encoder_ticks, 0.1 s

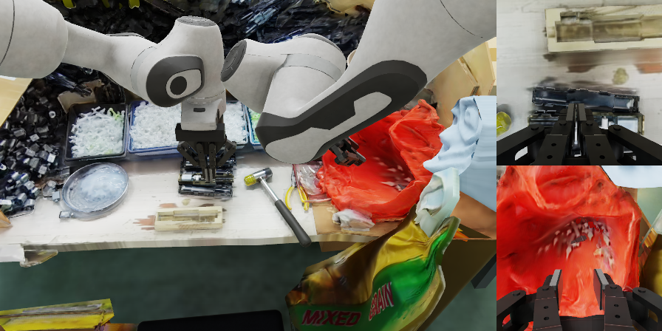R joints 58 20 -17 -118 -30 107 97, 437 -254 153, 7 -69 -72, -99 -10 0, 30. L joints -16 48 -30 -88 20 121 91, 501 34 56, -18 2 -98, 11 99 0, 2. Camera -124 -13 727, 69 -4 -72, -8 -100 -2
2710,2279,1853,702,1702,3270,3153,30,1870,2594,1704,1047,2271,3425,3082,2

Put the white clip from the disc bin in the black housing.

2710,2279,1853,702,1702,3270,3153,30,1867,2602,1705,1054,2274,3424,3082,1
